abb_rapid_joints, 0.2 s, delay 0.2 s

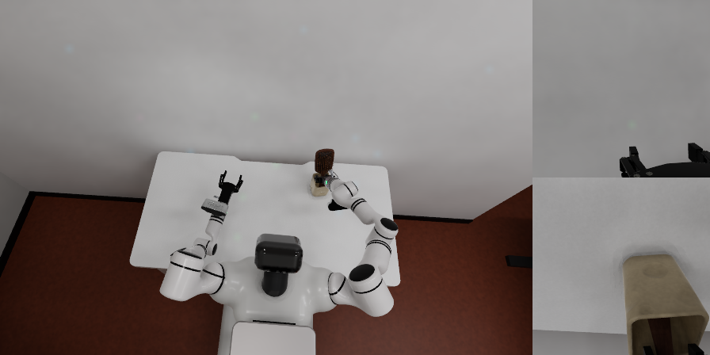R joints 47 95 50 51 48 -34 26, 557 -200 128, 60 13 -79, -19 98 2, 40. L joints -18 -119 -44 -28 128 60 9, 493 204 196, 98 -19 0, -19 -98 -8, 62. Camera -149 25 1437, 46 2 -89, 7 -100 1
T_ROB_R: MoveAbsJ [47.1,94.9,49.5,51.2,47.8,-34.3,26.3], vmax, fine, tool0;
T_ROB_R: g_MoveTo 39.9;
T_ROB_L: MoveAbsJ [-18.1,-118.8,-44.2,-28.0,128.1,59.5,9.1], vmax, fine, tool0;
T_ROB_L: g_MoveTo 62.0;

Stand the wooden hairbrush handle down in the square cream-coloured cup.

T_ROB_R: MoveAbsJ [47.1,97.1,49.2,46.9,48.8,-31.5,24.0], vmax, fine, tool0;
T_ROB_R: g_MoveTo 0.0;
